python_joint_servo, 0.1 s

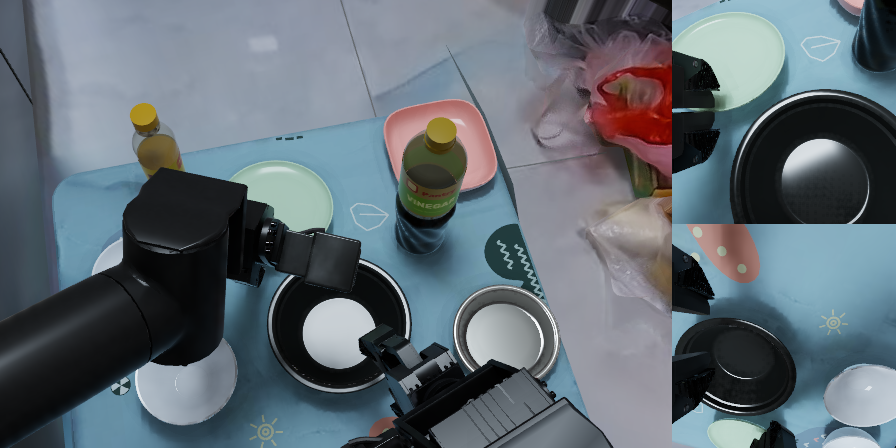R joints -44 -37 95 -125 40 72 47, 366 -59 94, 44 16 -88, 83 29 47, 34. L joints -69 17 -102 -69 -3 29 -42, 548 44 52, 29 -13 -95, -85 43 -32, 4. Camera 167 39 921, 41 -9 -91, -22 -97 0
right.servo_j([-0.768, -0.651, 1.654, -2.184, 0.695, 1.253, 0.813])
right.gripper.move(0.034)
left.servo_j([-1.200, 0.305, -1.786, -1.210, -0.054, 0.510, -0.726])
left.gripper.move(0.004)

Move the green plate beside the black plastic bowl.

right.gripper.move(0.035)
left.servo_j([-1.151, 0.409, -1.769, -1.412, -0.066, 0.669, -0.619])
left.gripper.move(0.000)
